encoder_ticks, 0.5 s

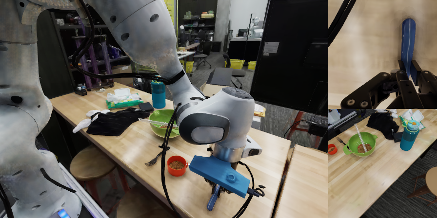R joints -41 16 -7 -135 4 151 -52, 341 -383 16, -1 0 -100, 0 100 0, 15. Camera -27 -459 497, 70 54 -46, 60 -80 -2
1583,2232,1968,517,2096,3763,1461,15

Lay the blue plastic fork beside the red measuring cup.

1588,2233,1963,519,2096,3762,1461,0
